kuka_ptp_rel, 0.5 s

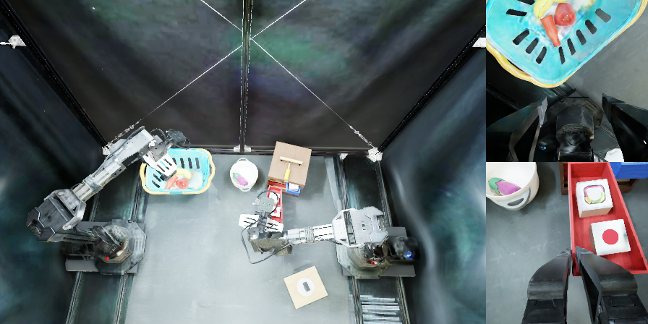R joints 3 19 9 -42 80 123, 115 -82 114, 68 -15 -72, -23 -97 -1, 3. L joints 47 -11 9 0 94 -3, 210 284 254, -2 2 -100, -66 -75 0, 62. Camera -222 7 1252, 43 -1 -90, 1 -100 2

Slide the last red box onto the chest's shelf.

R: PTP_REL {A1 -1.60, A2 -0.57, A3 0.63, A4 -0.04, A5 -1.06, A6 -0.67}
R: GRIP(0.0)
L: GRIP(61.7)
